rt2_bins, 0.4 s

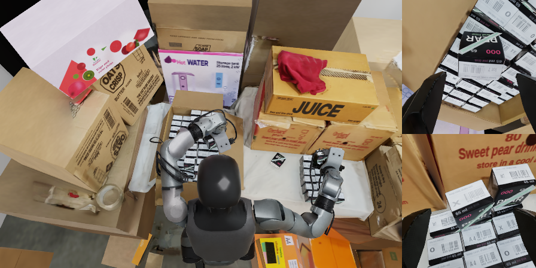R 254 -447 138, 77 -27 -58, -33 -94 0, 75. L 327 16 182, 14 7 -99, -43 90 1, 66. Camera -139 45 1077, 47 2 -88, 1 -100 -2

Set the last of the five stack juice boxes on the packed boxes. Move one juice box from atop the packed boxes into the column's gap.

0 143 123 105 129 130 126 22 129 128 111 128 127 123 55
